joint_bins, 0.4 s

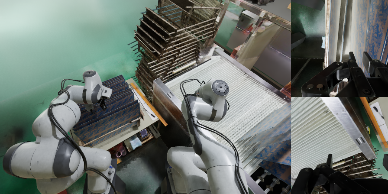R joints -5 -62 -8 -162 -4 126 -9, 342 -332 566, 45 0 -90, 1 100 1, 88. L joints -7 -28 5 -154 2 124 51, 365 263 418, -3 1 -100, 83 56 -2, 21. Camera -195 -34 1362, 57 0 -82, 0 -100 0

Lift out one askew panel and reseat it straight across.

128 128 128 128 128 128 128 255 128 132 128 125 128 136 127 59
